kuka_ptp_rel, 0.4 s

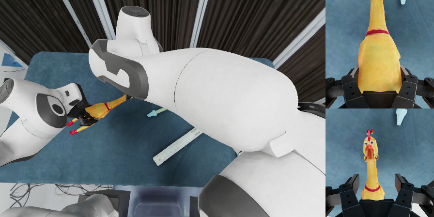R joints 26 18 11 -108 18 124 35, 467 165 224, -19 26 -95, -82 -58 0, 58. L joints -4 -15 18 -162 -31 152 52, 385 303 152, 20 -27 -94, -84 -55 -2, 59. Camera 144 -19 844, 38 4 -92, 8 -100 -1

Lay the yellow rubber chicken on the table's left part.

R: PTP_REL {A1 -2.14, A2 -5.11, A3 -0.72, A4 -7.30, A5 -1.07, A6 0.37, A7 -7.45}
R: GRIP(57.8)
L: PTP_REL {A1 2.69, A2 2.62, A3 4.39, A4 3.17, A5 1.03, A6 -2.75, A7 5.70}
L: GRIP(18.8)
